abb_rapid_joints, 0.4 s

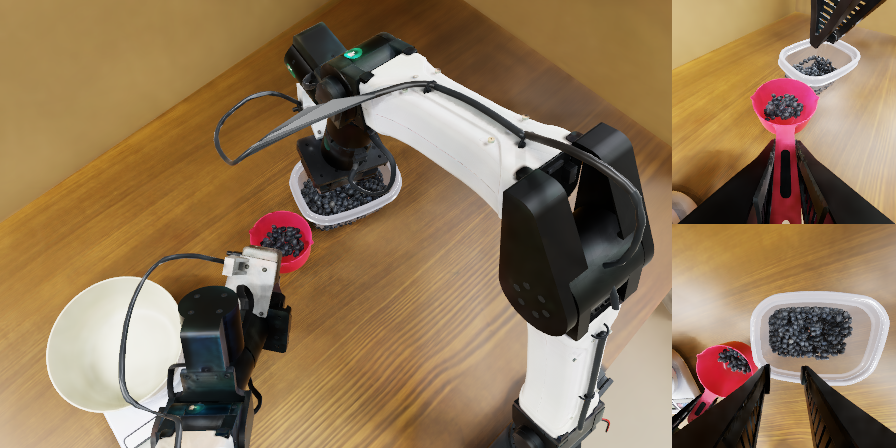R joints -6 114 94 -61 -4 12, 416 -286 118, 17 5 -98, -30 -95 -10, 28. L joints -42 117 63 18 10 7, 374 -128 84, 48 -67 -56, -81 -58 0, 19. Camera 145 -44 745, 32 -29 -90, -68 -74 0
T_ROB_R: MoveAbsJ [-6.4,113.6,94.0,-61.2,-3.9,12.1], vmax, fine, tool0;
T_ROB_R: g_MoveTo 27.9;
T_ROB_L: MoveAbsJ [-41.8,116.7,63.5,17.9,10.2,7.1], vmax, fine, tool0;
T_ROB_L: g_MoveTo 18.6;

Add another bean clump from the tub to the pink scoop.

T_ROB_R: MoveAbsJ [-10.0,114.1,94.6,-61.6,0.3,9.1], vmax, fine, tool0;
T_ROB_R: g_MoveTo 28.3;
T_ROB_L: g_MoveTo 0.0;
